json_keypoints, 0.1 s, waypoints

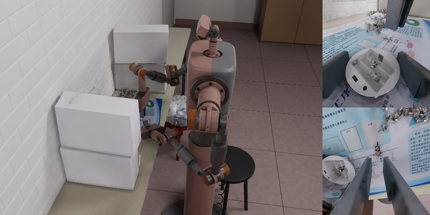R 378 -193 49, 1 0 -100, -20 -98 0, 15. L 368 -112 20, 54 -76 -36, -82 -58 0, 64. Camera 23 1491 1279, 12 -82 -56, -99 -14 0
{"right": {"points": [376.9, -193.0, 168.7, 381.6, -175.5, 48.7, 374.4, -210.0, 48.6]}, "left": {"points": [303.5, -21.1, 63.4, 333.9, -136.5, 20.0, 402.1, -88.3, 19.9]}}

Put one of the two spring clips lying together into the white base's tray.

{"right": {"points": [377.2, -198.4, 157.7, 380.3, -181.0, 37.8, 374.6, -214.5, 37.6]}, "left": {"points": [304.4, -20.7, 63.9, 335.4, -134.7, 19.3, 400.1, -90.0, 19.3]}}
